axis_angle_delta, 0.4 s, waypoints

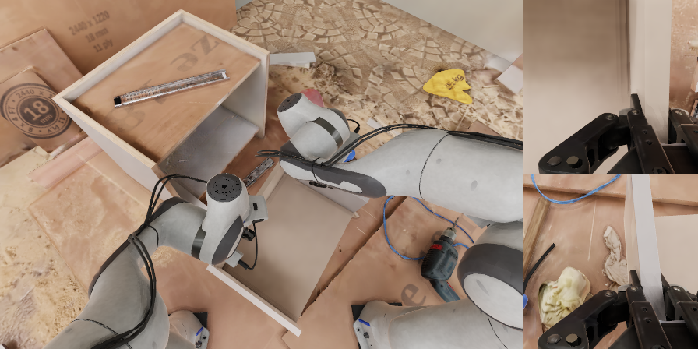R 422 -181 233, -27 -49 -83, -77 62 -12, 18. L 286 132 188, -1 -1 -100, 62 79 -1, 18. Camera 87 81 984, 45 -4 -89, -5 -100 2

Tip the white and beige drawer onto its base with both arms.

right position: -4.2 2.6 -2.7; rotation: 0.67 0.46 -0.58 5.9; gripper: 0.0
left position: -0.9 4.1 -0.5; rotation: 0.58 0.60 -0.56 7.7; gripper: 0.0
